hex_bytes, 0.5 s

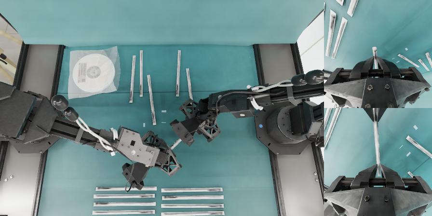R 109 735 149, -17 98 -13, -64 -1 77, 7. L 11 730 58, 18 98 13, -65 2 76, 7. Camera 796, 0 96 29, 100 1 0

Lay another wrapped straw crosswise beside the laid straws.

8F951583477280FAA5EC98CF65A7D489480BA7BEAA
